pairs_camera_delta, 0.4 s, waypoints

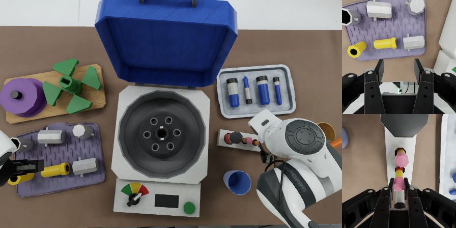R 318 101 763, 16 17 97, 13 -98 15, 21. L -361 133 558, -2 16 99, 100 -7 4, 51. Camera 851, 2 -16 -99

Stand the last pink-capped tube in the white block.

R: position x=+1 y=-5 z=+8 rotation rx=-0.1 ry=+0.6 rz=+0.2 grip=-21 | L: position x=+0 y=+0 z=+0
